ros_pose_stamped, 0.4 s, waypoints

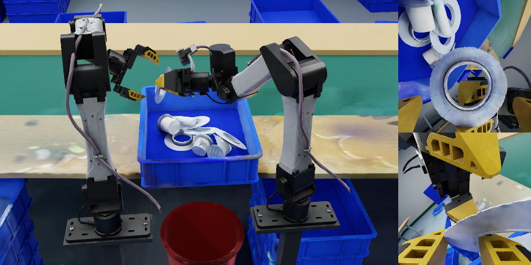R 324 85 229, 16 98 -7, 74 -17 -65, 30. L 356 120 228, 7 -83 -56, 54 -44 72, 94. Camera -766 83 857, 80 -8 -59, -9 -100 0
right_pose: {position: {x: 0.3240, y: 0.0847, z: 0.2291}, orientation: {x: -0.689, y: -0.249, z: -0.331, w: 0.594}}
right_gripper: {position: 0.0299}
left_pose: {position: {x: 0.3557, y: 0.1204, z: 0.2282}, orientation: {x: 0.842, y: 0.262, z: -0.104, w: 0.460}}
left_gripper: {position: 0.0940}

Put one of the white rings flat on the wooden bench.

right_pose: {position: {x: 0.3242, y: 0.0848, z: 0.2292}, orientation: {x: -0.689, y: -0.249, z: -0.331, w: 0.595}}
right_gripper: {position: 0.0269}
left_pose: {position: {x: 0.3587, y: 0.0923, z: 0.2116}, orientation: {x: 0.846, y: 0.256, z: -0.100, w: 0.457}}
